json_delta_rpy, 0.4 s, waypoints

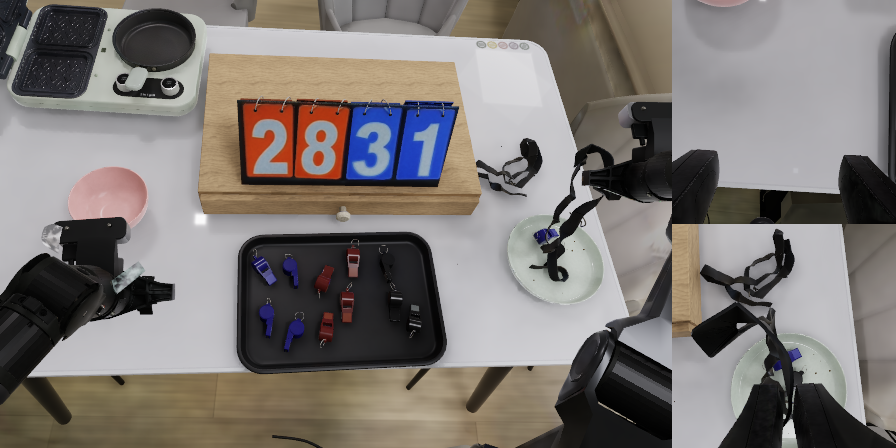R 379 -493 263, 50 -11 -86, -7 -99 9, 4. L 253 195 197, 39 0 -92, -2 -100 -1, 59. Camera -9 -8 869, 47 -11 -88, -6 -99 10

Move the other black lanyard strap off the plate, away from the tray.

{"right": {"position": {"x": 39.9, "y": -4.1, "z": 123.9}, "rotation": {"roll": 1.7, "pitch": -22.2, "yaw": -12.8}, "grip": 0.00}, "left": {"position": {"x": -0.1, "y": 0.0, "z": 0.2}, "rotation": {"roll": 0.1, "pitch": 0.0, "yaw": 0.0}}}
